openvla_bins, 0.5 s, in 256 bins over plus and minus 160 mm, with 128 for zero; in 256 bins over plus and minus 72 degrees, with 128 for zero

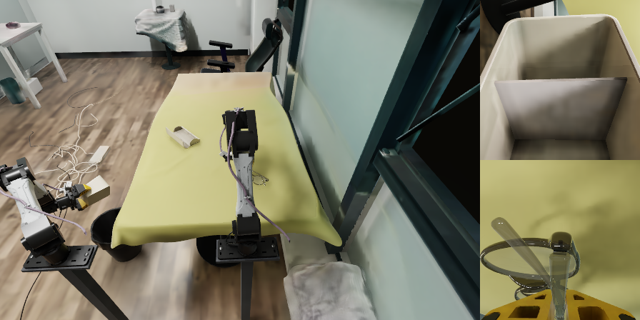R 38 36 1105, 33 82 46, 47 -57 68, 5. L -751 171 1264, 71 -27 65, 32 -69 -64, 85. Camera 815, 0 -75 -66

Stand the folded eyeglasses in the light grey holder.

107 106 101 137 102 146 0 155 48 61 183 112 179 163
